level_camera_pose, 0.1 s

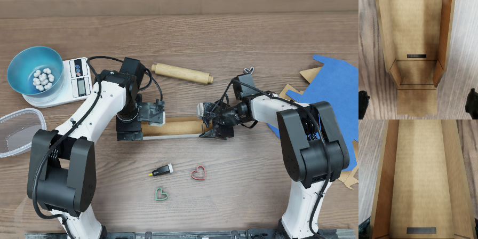R 61 886 313, -75 66 -7, -7 2 100, 57. L -145 835 301, -1 100 -2, 6 -2 -100, 81. Camera 900, -1 93 36, 100 1 0
R515721328425566493493502600057 L464709325499600498506498400081

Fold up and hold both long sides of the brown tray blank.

R515721329425566494493502600056 L464709325499600498507498400080
